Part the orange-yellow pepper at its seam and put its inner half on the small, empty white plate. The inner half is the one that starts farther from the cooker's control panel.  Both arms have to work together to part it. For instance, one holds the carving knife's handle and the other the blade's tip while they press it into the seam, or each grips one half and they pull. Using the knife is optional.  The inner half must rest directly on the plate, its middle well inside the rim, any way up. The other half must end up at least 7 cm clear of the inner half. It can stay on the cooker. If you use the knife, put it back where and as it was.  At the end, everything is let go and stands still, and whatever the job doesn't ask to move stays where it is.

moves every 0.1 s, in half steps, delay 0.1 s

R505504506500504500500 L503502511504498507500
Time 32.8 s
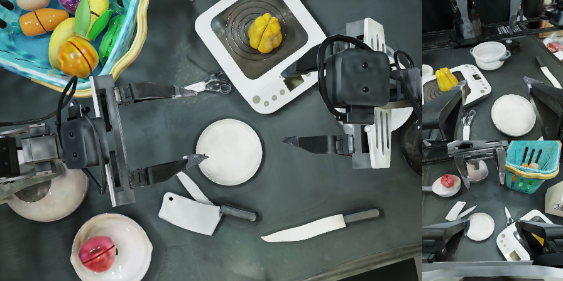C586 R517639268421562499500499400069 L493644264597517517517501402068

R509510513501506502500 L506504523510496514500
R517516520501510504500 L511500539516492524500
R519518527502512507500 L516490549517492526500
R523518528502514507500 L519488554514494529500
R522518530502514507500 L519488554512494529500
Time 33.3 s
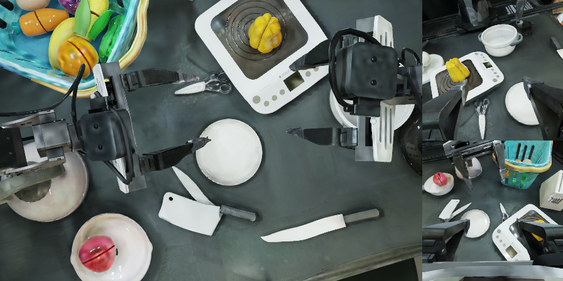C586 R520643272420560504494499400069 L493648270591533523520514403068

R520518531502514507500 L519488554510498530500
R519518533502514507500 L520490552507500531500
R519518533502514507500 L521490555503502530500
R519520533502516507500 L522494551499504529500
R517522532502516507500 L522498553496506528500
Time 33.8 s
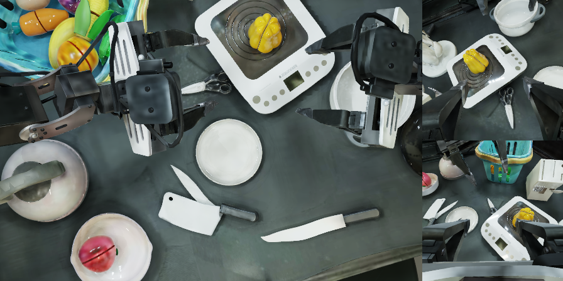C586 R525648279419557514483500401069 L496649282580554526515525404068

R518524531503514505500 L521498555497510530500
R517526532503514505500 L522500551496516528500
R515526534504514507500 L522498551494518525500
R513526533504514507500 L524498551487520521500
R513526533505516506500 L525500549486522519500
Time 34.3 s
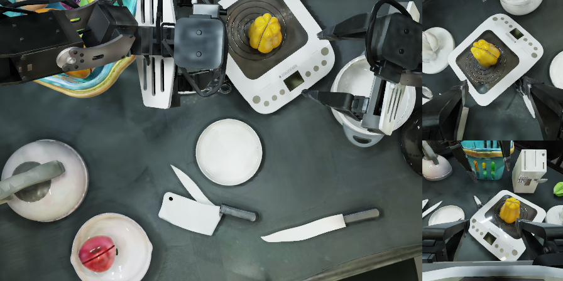C586 R528654286419554524471499404069 L499653294565575514496521402068

R510528535505516506500 L527498548483526514500
R507528531505514506500 L527502542484528512500
R503518524503510505500 L521494527488520505500
R500516521503508503500 L521494519489520501500
R498514520503508503500 L523492515492520500500
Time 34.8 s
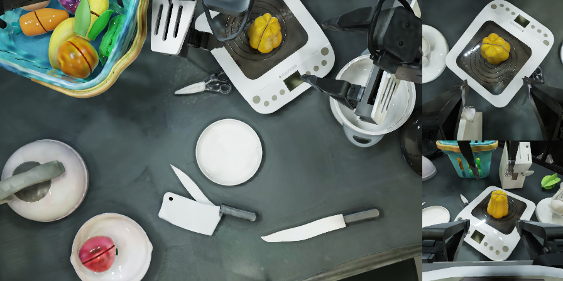C586 R530659291420551532463500407069 L502657302557582496479510403068

R497514522503508505500 L523494513492520500500
R497512522503508505500 L518490516492516500500
R498508520501508502500 L515486513494512498500
R497506518501508502500 L515488507495512496500
R495506517501508502500 L518488501495514494500
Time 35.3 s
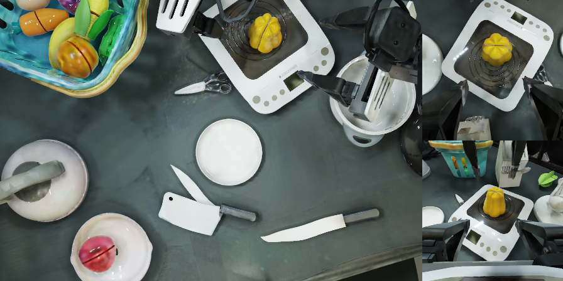C586 R529662292421550535460500408069 L504660305553583483467502406068

R493508517501508502500 L518488501495516494500
R491506516501508504500 L516488501495514496500
R492502512501506504500 L513482504497508495500
R493496508 L512476502500506494500
R496496507 L510476503502502494500
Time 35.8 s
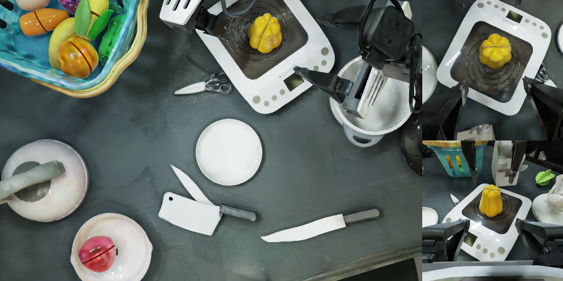C586 R528664294421549537457500410069 L505663305551582475459497409068

R496494507 L510474501502502494500
R496494505 L511474504502502494500
R494494505 L510476501502502494500
R497496503 L506482500
R497498503 L506484502
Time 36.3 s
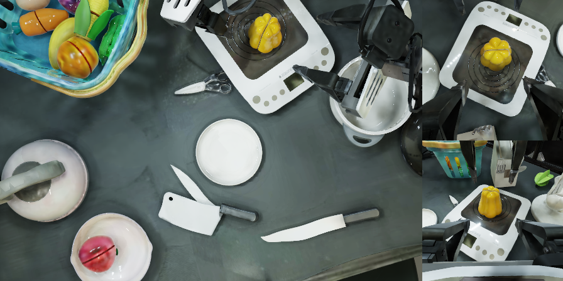C586 R528664295421548538456500410069 L506662305552581474458498409068

L504486501
L502488501
L500492500
L500492500
L502492501
L502492501
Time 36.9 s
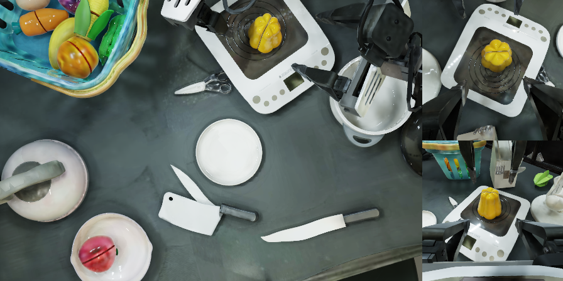C586 R528664295421548539456500410069 L506661305552581474458498409068

L500496500
hold
hold
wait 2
R479514506 L511518491
R457528512 L522538482502498501500
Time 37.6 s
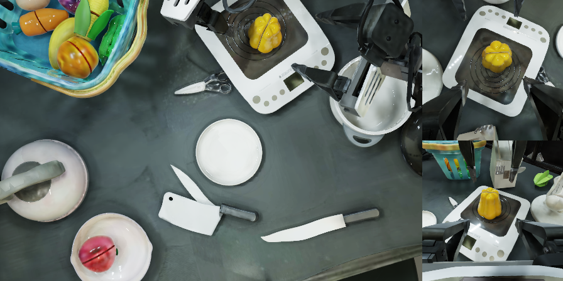C586 R527664295421548539456499410069 L507660305553581475458499409068

R450534518 L530550478
R453530517 L531566468
R465524512 L523566467496502507500
R472518510 L518558474496500505500
R482510505 L512542483
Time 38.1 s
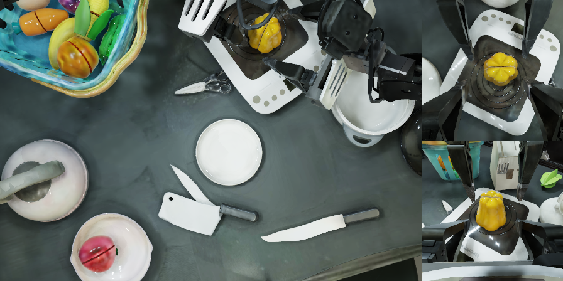C586 R517670299421548539455500411069 L512667303554581477459502409068

R489506501 L509532486
R496502499 L504528487496500505500
L502528488496502505500
L502524488
L500524487
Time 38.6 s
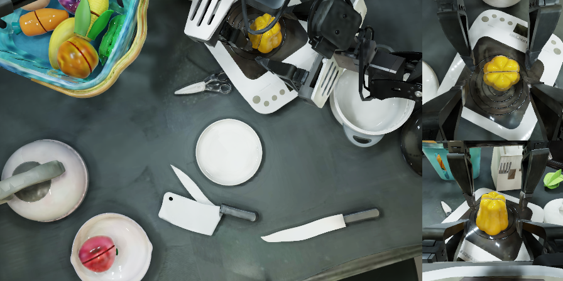C586 R516671299421548539456500410069 L513668303555581477459502409068

L502524488
L501516490
R502500501501498498460 L502510492499500502460
R502500501501500498460 L501506496500500500460
R502498501500500500460 L500502500500500500460
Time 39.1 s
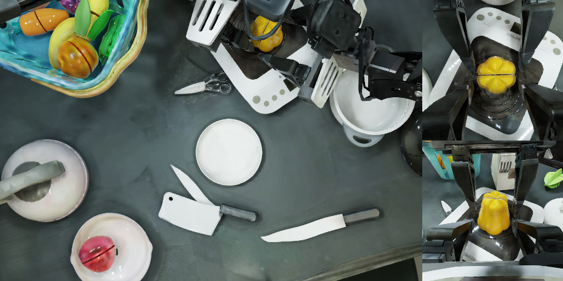C586 R516671299422548539455500410051 L513670301553581476459500409051

R499498496500498500460 L499502504500498500460
R499498498500498500460 L499504502500498500460
R499498498500498500460 L499504504500498500460
R506498494 L496502505
R513498491 L494500505
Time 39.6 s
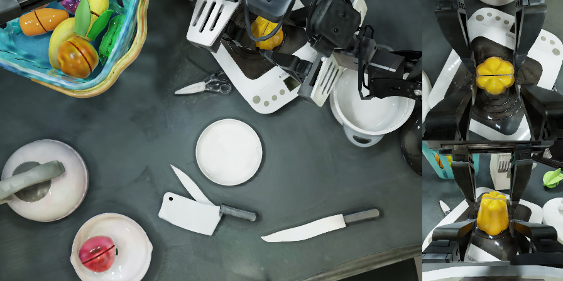C586 R516671300422549539455500411047 L513670301553581476459500409046

R521498487 L489502507
R526498485 L482502511
R530498484 L478502512
R529496488 L474500515
R529502494 L474498517
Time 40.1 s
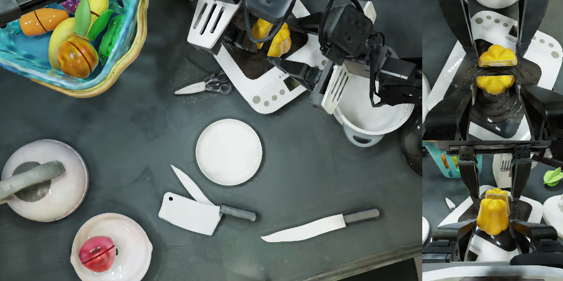C586 R519670296421548538456499410047 L514670300554580475459500409046

R526504497 L474498517
R520506502 L476496516
R514506502 L479492514
R510506503 L479484514
R509506505 L481476513
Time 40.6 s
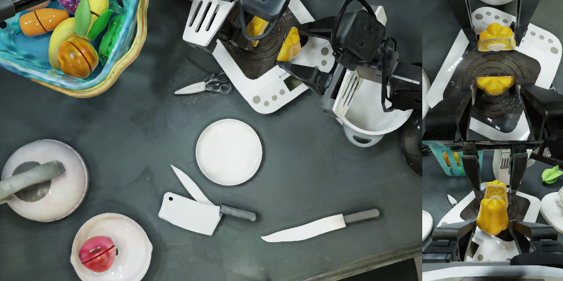C586 R522670295421548538456499410047 L512670301554581475459500409046

R509506505 L483462514
R509506505 L489450509
R508504502501500498522 L493438510
R508502500500500500522 L499432510
R524490491500500500519 L498434512
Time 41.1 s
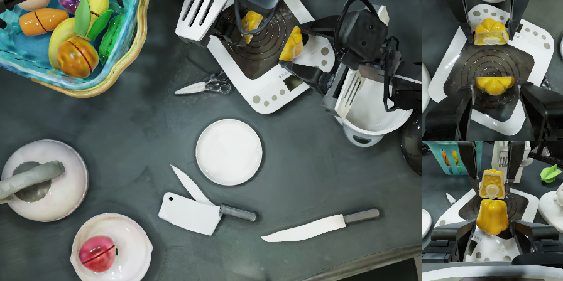C586 R523671295421548538456500410057 L510666301552582474459498409046

R537478482 L499436510
R536470479 L496448511
R529472488 L496454511
R521476492 L497460510
R516480495 L497464510
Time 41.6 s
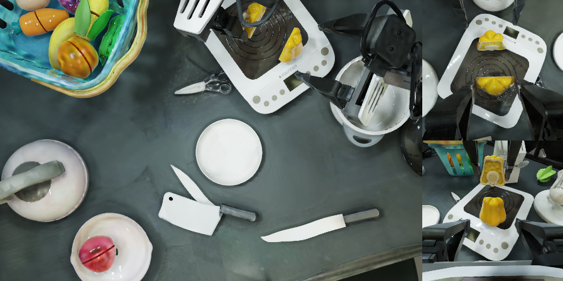C586 R530666292421548538456499410067 L510660301552582474458498409046

R512484495 L496466511
R510486495 L497466510
R510486495 L497468510
R508486494 L498466512
R508486494 L497466510
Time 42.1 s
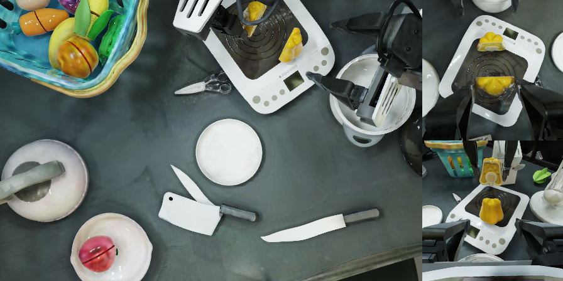C586 R533662292421548538456499410067 L510659301552582474458498409046

R504492495 L497468510
R502496494 L498470508
R499498496 L498472508
R497500495 L497472510
R497500495 L497474510
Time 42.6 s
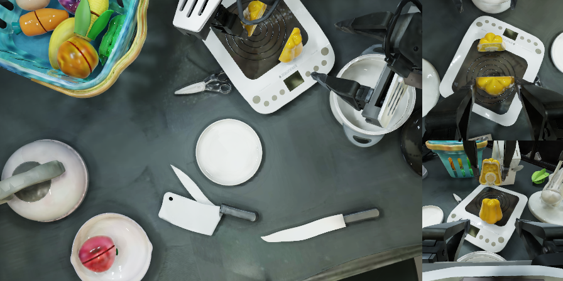C586 R534661291422549539455499411067 L510658301552582475458498409046

R497498497 L498478508
L498488508
R497498497 L499494504
hold
hold
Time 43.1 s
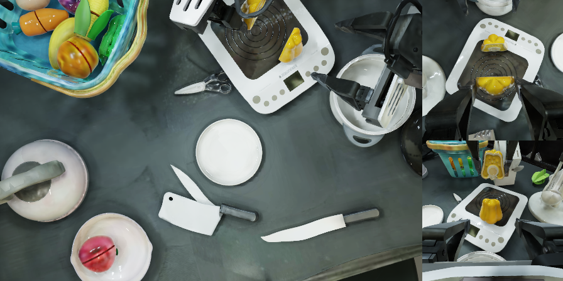C586 R534661291421548538456500410067 L510655303553581476459500409046

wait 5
L498484480499496502490
L495466461499492502490
L493466435501488502490
L493476414501488504490
L491486412501490504490
L487500412500490506490
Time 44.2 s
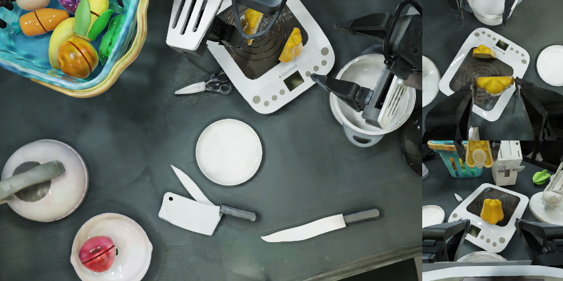C586 R534661291421548538456500410067 L509647294555582481468500405046

L486510416500488506490
L488514417500488506490
L488524417501488504490
L486536416502488507490
L485542420502488507490
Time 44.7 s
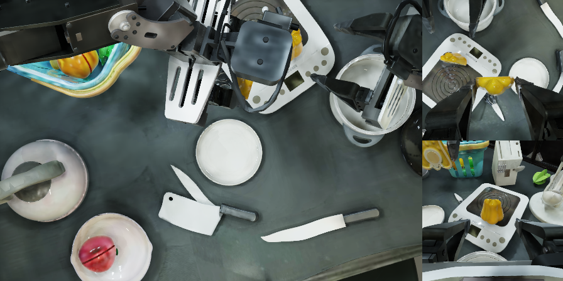C586 R534661291421549538456500410067 L507646276555582487479499402046

L485556426502490507490
L486568435502490507490
L486576443502490507490
L489580455502490507490
L490584470502490507490
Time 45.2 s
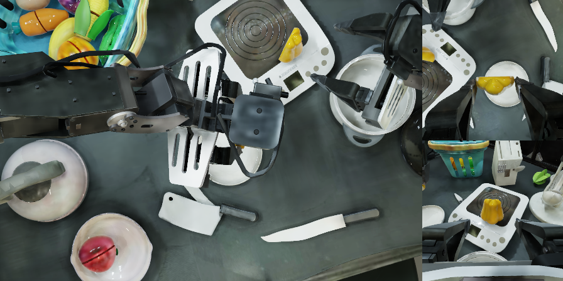C586 R534661291421549538456500410067 L506654262555583493490499401046

L490584478502490507490
L487584481501492509490
L488568484501498509490
L489562488501500509490
L490560493501498509490
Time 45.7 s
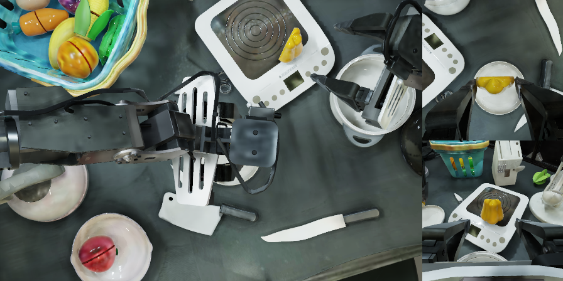C586 R534661291421549538456500410067 L506663258555583498497499400046

L487560494501498511490
L488558492501500511490
L488554492501500509490
L485554493501500509490
L488554492500500508490
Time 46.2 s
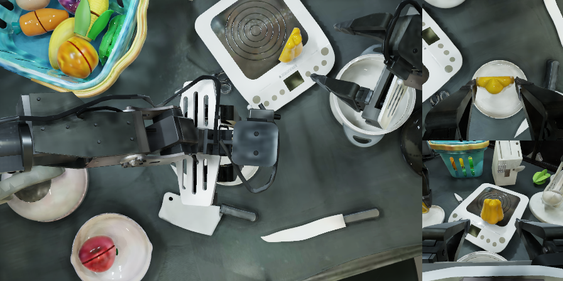C586 R534661291421549538456500410067 L506668258555584499500499400046

L488550492500500508490
L488544492500500508490
L485538493501502509490
L486538491501502509490
L486538491501504509490
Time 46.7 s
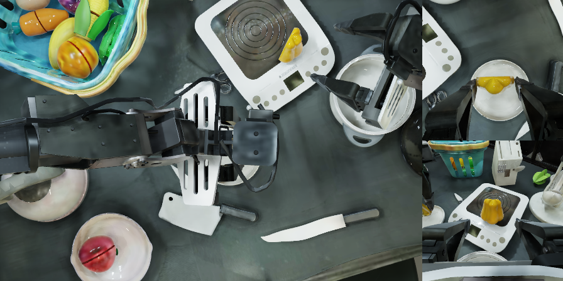C586 R534661291421549538456500410067 L506669258554584500502499400046

L486538491501504509490
L491526495
L493516496
L496508499
hold
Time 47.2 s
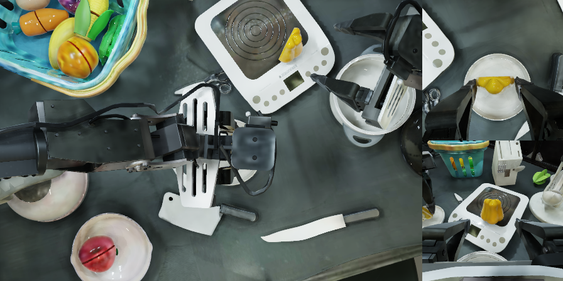C586 R534661291421549538456500410067 L504674257551586500500499400046

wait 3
L496502499
L490506497
L490506497
L492508498
L494508498
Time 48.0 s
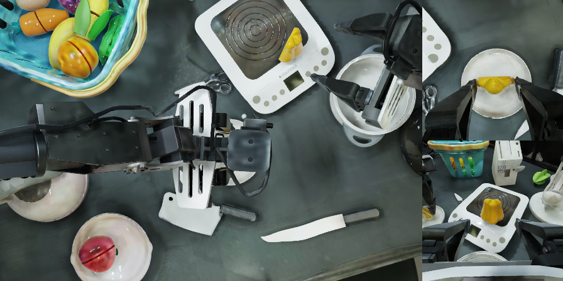C586 R534661291421549538456500410067 L503676257551586500500499400046

L496504499
L498508499
L501512498
L501512498
L499514498
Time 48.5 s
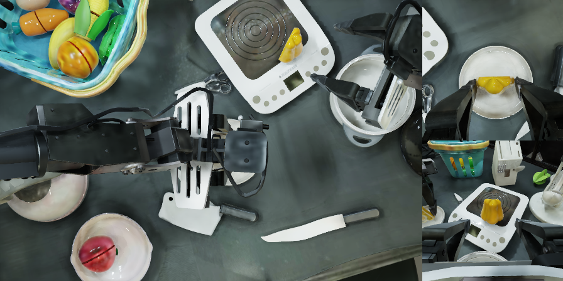C586 R534661291421549538456500410067 L502678257551586500500500400046

L500514500
L498516501
L500500500500500500490
L500500500
hold
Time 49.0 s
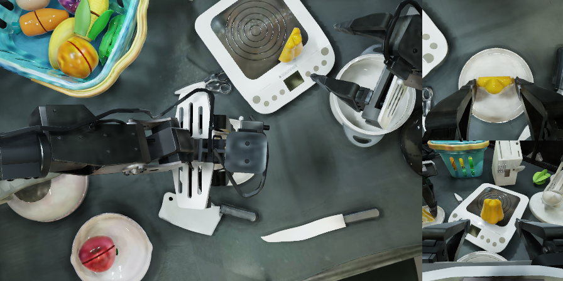C586 R534661291421549538456500410067 L503678257553585500500500400046

hold
L498502499500500500514
L498502501500500500511
L500502500500500500509
hold
hold
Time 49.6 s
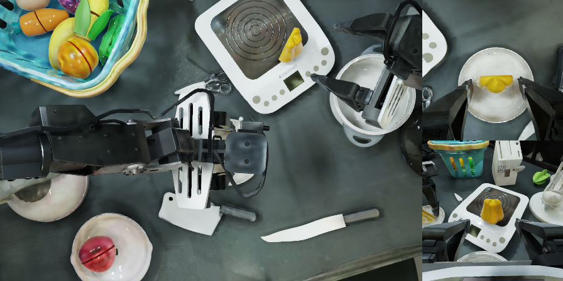C586 R534661291421549538456500410067 L503678257552585500500500400056

hold
L498494501
L496490501
L485474500500500500508
L481454500500500500509
L476426503501500498505
L474412503
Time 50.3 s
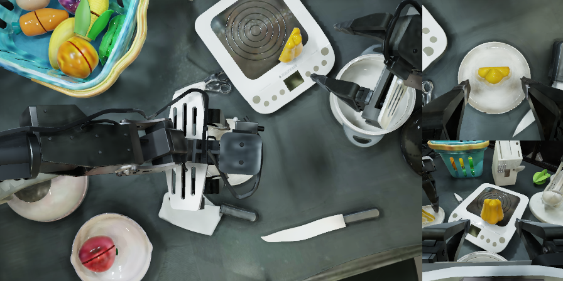C586 R534661291421549538456500410067 L500675256551586500500500400064

L480392504
L484382505
L496412507
L504446507
L506474506
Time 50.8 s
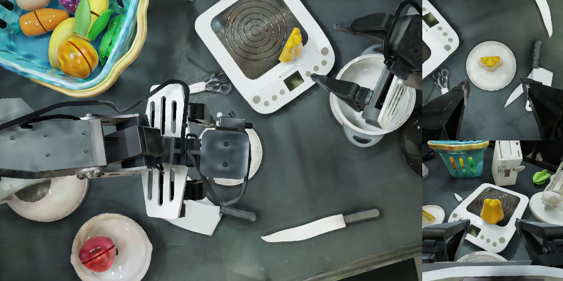C586 R534661291421549538456500410067 L496658256551586499499500400064

L506480508
L508478509500498494500
L508478509500498494500
L506486506
L506490506
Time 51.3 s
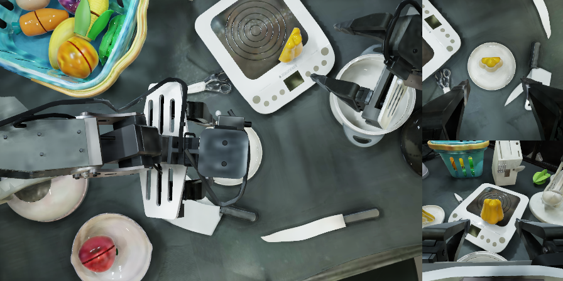C586 R534661291421549538456500410067 L496656256552586500499500400064

L503496503
hold
hold
hold
hold
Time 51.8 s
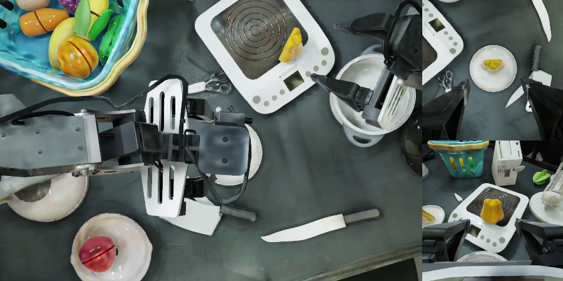C586 R534661291421549538456500410067 L497655257553585500500500400064

hold
hold
hold
hold
hold
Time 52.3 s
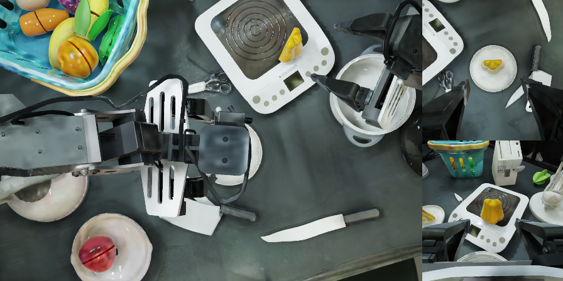C586 R534661291421549538456500410067 L497655257553585500500500400064

hold
hold
hold
hold
hold
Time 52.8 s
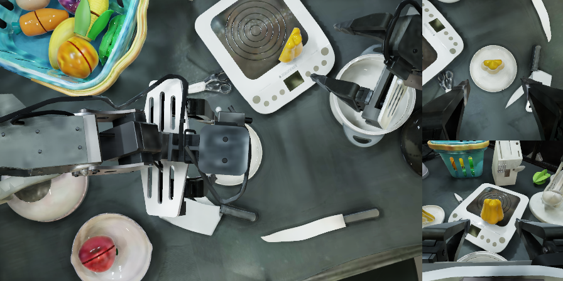C586 R534661291421549538456500410067 L497655257553585500500500400064

done
